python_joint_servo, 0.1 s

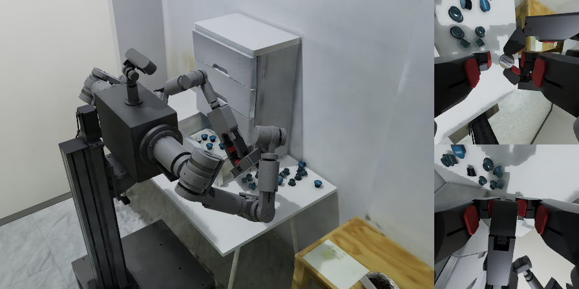R joints 145 -80 66 103 65 -107 -36, 434 -131 167, 16 63 -76, -98 0 -21, 11. L joints -141 -102 147 -89 -48 83 -71, 434 -128 174, 8 -62 -78, -18 -78 60, 89. Camera -550 -1267 1316, 49 67 -56, 81 -59 0
right.servo_j([2.522, -1.396, 1.156, 1.790, 1.133, -1.859, -0.636])
right.gripper.move(0.011)
left.servo_j([-2.468, -1.788, 2.572, -1.549, -0.835, 1.448, -1.234])
left.gripper.move(0.089)

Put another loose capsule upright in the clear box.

right.servo_j([2.518, -1.393, 1.154, 1.800, 1.131, -1.856, -0.640])
right.gripper.move(0.002)
left.servo_j([-2.469, -1.786, 2.588, -1.538, -0.839, 1.429, -1.237])
left.gripper.move(0.074)
